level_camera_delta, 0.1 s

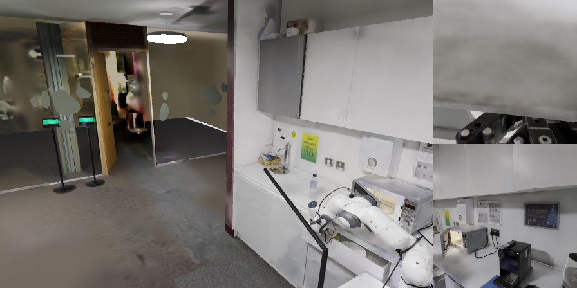R 815 1194 1716, 42 86 29, -64 5 77, 8. Camera 1060, 0 27 96, 100 0 0

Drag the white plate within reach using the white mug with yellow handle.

R505502502506499502492
